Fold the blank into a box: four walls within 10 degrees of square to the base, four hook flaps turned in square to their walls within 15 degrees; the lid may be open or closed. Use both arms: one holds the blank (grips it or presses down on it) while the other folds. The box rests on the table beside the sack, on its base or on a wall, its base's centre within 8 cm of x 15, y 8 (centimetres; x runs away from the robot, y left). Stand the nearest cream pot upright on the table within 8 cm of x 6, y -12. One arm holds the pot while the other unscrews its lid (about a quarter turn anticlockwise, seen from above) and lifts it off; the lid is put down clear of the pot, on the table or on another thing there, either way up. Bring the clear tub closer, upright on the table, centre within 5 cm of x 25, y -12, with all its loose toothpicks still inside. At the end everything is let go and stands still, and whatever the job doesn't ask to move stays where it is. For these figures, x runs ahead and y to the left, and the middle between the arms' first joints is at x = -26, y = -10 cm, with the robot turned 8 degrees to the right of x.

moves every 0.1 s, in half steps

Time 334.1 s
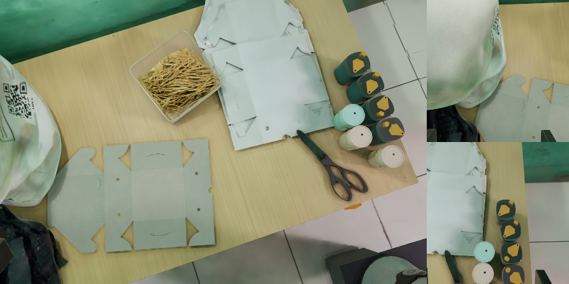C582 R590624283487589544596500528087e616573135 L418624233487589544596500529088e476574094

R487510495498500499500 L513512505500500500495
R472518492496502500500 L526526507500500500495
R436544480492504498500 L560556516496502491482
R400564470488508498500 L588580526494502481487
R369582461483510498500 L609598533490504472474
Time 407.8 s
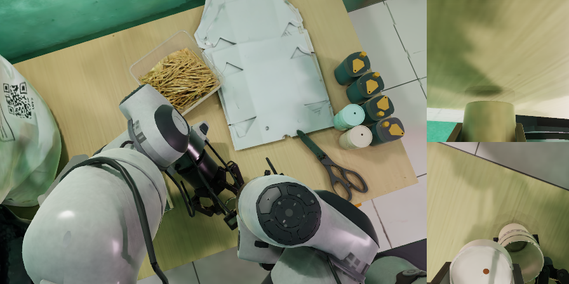C582 R520689245498600502420500439051e595546193 L514709239559553439572500569045e469574213

R559502533500520500490 L500512500
R584502551502530501490 L500516500
R587514553502532501490 L500516500
R581526547503530499490e517498516 L500516500
R557556530503528499490e483502550 L500516500
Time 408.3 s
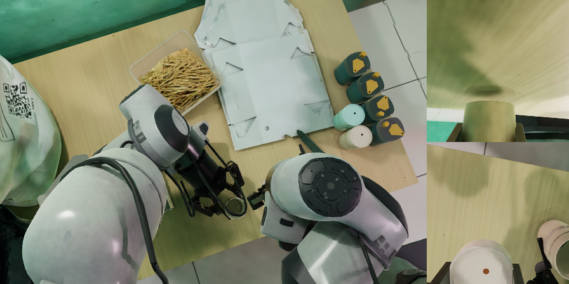C582 R533691252497600503411499454051e597546193 L514709239559553439572500569045e469574213

R534584518501526498490 L500516500
R514606507500516496490 L500516500500500500535
R503622504498508495490 L500514500500500500535
R497610505497502494490 L500496504500500500535
R498594508496498495490 L499476511502500501527
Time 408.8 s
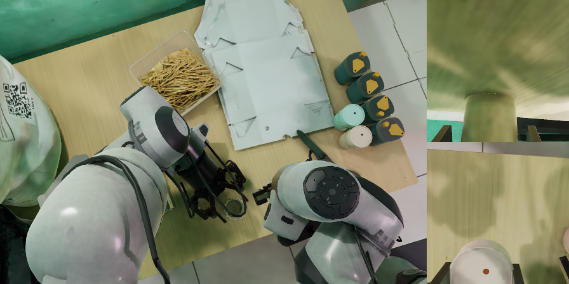C582 R536706252497600504407499464051e590548205 L514710238559552438572501569073e469574213

R497568514 L493432521502498501514
R492550519 L491390527
R492536519 L483354532514500512500
R492532516 L478336534529502527500
R493530514 L470344541538502536500
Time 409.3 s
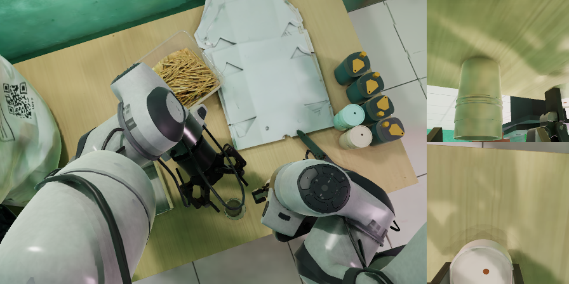C582 R537712253497600504407499464051e584550213 L511695247554560441574499567080e467567206

R492532511 L466362539541500538500
R491528509 L449402550543500538500
R491524509 L433440564545498539500
R491522509 L418472583547498540486
R491518509 L413488597548500541486
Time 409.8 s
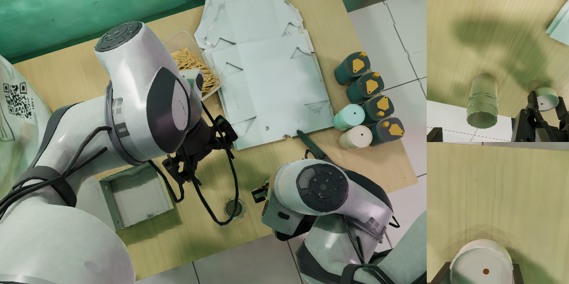C582 R537714253497600503407499464051e582551215 L500680262533586462577498564073e465555189

R491518509499498497519 L412492603547500543476
R492518507499498497519 L415488607549500544489
R494516508499498497519 L415482609550500542480
R495514504499496497516 L416478612551500540490
R496490503 L416486605539498529489
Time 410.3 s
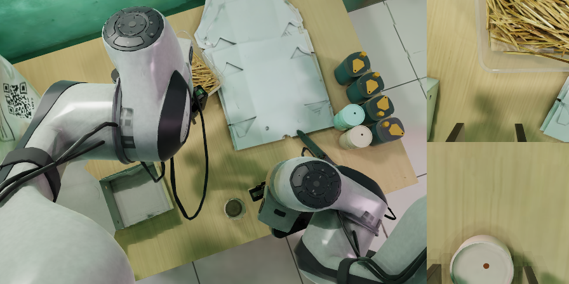C582 R536716254498600503407500463070e581552217 L482681285506599492580501560046e466555188

R498466499 L414498599525496517500
R501418498 L418522583513496509500
R506376497 L421542581506496505500
R511348497 L441548566
R516336495 L459544553
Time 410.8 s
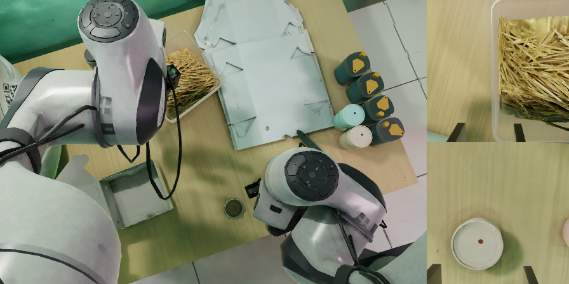C582 R533704256500600502407500463070e587549208 L468685297499600499579501561044e465558194

R521362491 L480528537
R520396483 L493510526
R518440478 L502498517
R518472474 L502490513
R517490473 L502490510503498495500
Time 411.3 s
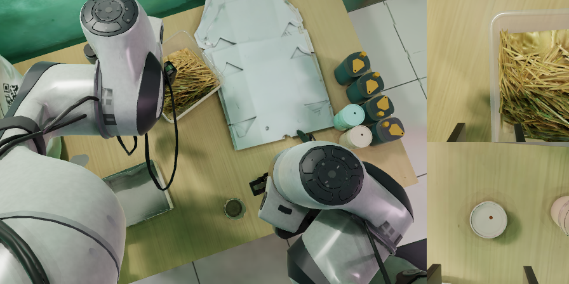C582 R534689257500600505407502463070e599546194 L466688300498600499580502560044e466560198

R517496473 L503492508
R514494473 L503494506
R513494475 L505496503
R511490479 L506498501
R509488487 L504498500
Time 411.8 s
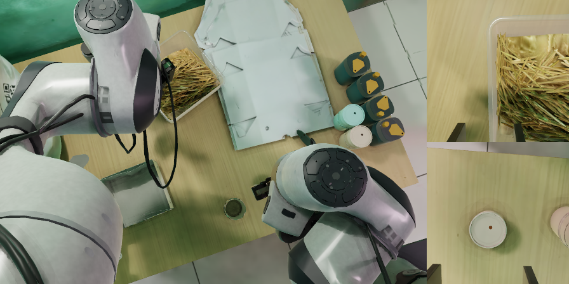C582 R535689255499600503407500462070e600546193 L466687301499600500579501561044e466560198

R508488493 L505498498
R505492498 L503498499
R504498502
R500502504
R497504505
